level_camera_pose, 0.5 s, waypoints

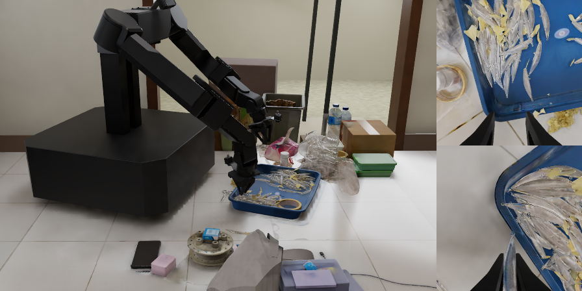R 89 785 1651, -4 97 24, 80 -11 59, 11. L 205 699 1974, 31 94 -14, -56 6 -82, 28. Camera 876, 0 34 94, 100 0 0
R522696663496597524580489559011 L551675744531594486444506418028

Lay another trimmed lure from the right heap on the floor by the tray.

R520709654489599510535494594000 L551675744531594486443506418030
